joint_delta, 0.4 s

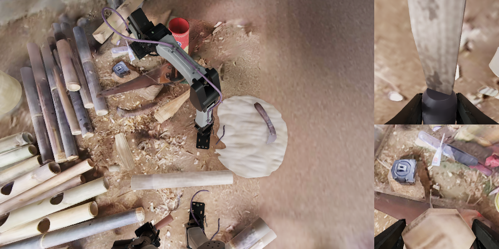R joints -42 95 97 -53 0 1, 327 -523 278, 47 -42 -78, -68 -74 -1, 60. L joints 11 78 43 -54 0 -28, 200 269 60, 2 0 -100, 63 -78 1, 29. Camera 68 -5 940, 3 -26 -96, -99 -11 0

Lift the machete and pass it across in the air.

R331592603476502496473 L353493675308499394471
